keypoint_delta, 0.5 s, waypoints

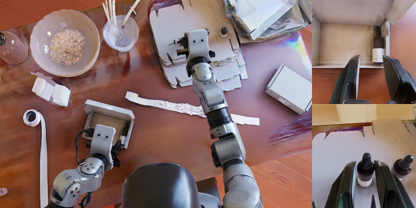R 98 951 353, -13 45 88, 99 1 14, 20. L -116 968 59, 23 81 54, 96 -10 -26, 29. Camera 1029, 0 99 16, 100 0 0

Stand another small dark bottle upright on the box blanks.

R499502504513496503487495499 L500501498496500499505500497
